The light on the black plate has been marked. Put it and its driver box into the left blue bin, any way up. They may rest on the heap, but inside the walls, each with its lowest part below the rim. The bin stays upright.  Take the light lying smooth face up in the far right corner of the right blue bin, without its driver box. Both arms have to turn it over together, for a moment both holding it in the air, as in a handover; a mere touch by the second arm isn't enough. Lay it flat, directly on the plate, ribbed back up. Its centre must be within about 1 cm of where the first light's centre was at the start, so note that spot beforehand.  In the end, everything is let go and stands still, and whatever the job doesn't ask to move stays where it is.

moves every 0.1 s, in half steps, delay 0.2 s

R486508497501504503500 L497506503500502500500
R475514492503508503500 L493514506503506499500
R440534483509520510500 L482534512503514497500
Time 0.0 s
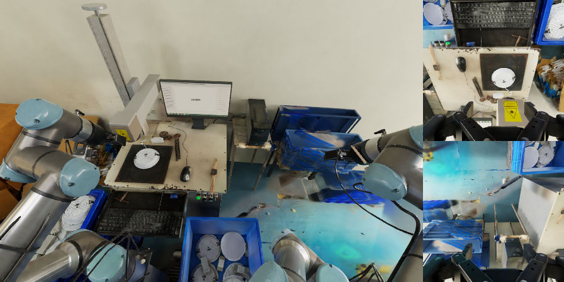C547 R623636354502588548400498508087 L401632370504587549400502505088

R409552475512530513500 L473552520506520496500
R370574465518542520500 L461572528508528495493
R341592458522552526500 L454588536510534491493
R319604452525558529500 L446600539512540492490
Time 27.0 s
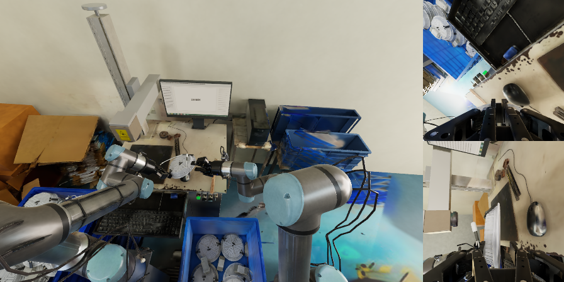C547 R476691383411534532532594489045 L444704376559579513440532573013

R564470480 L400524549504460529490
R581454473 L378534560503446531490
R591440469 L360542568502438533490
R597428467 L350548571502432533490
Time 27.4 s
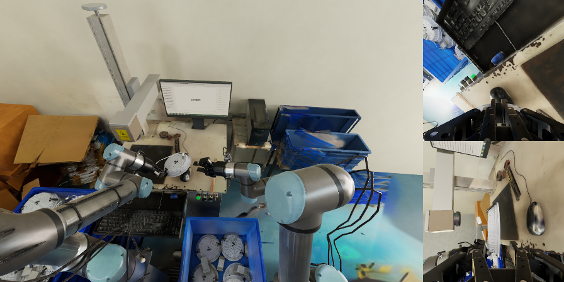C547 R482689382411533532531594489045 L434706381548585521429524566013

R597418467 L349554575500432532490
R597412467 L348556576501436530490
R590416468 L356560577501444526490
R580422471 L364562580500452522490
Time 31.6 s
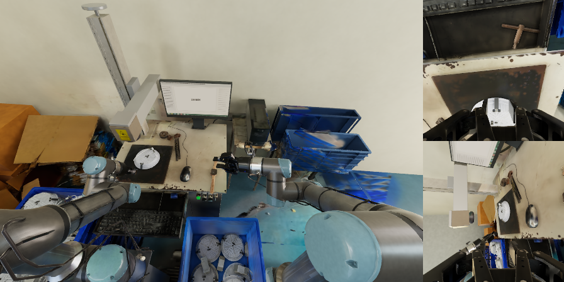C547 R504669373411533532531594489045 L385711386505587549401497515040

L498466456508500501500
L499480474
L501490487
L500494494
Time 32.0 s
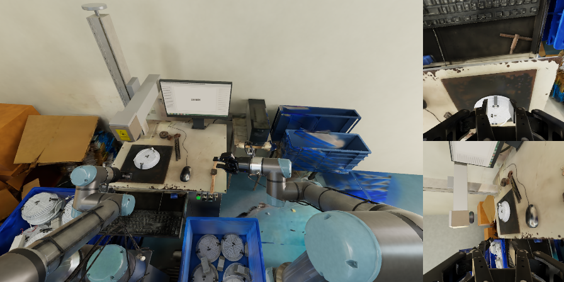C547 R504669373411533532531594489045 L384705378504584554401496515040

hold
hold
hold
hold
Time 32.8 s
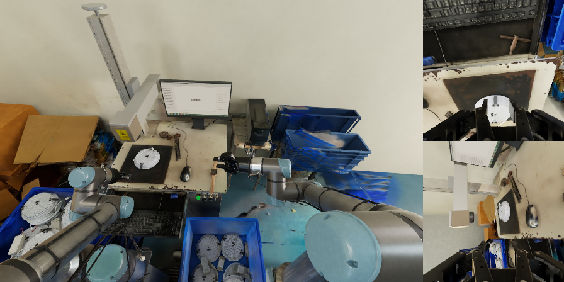C547 R504669373411533532531594489045 L384705377504584554401496515040

hold
hold
hold
hold
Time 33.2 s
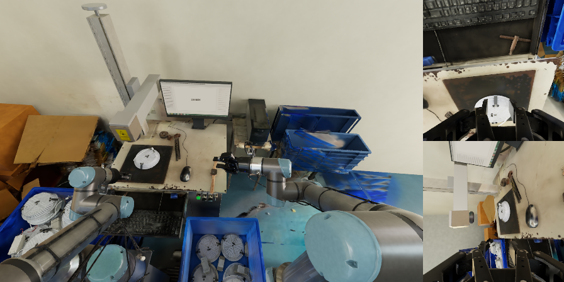C547 R504669373411533532531594489045 L384705377504584554401496515040

hold
hold
hold
hold
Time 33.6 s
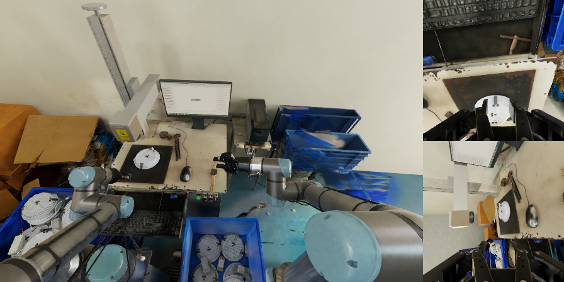C547 R504669373411533532531594489045 L384705377504584554401496515040

done
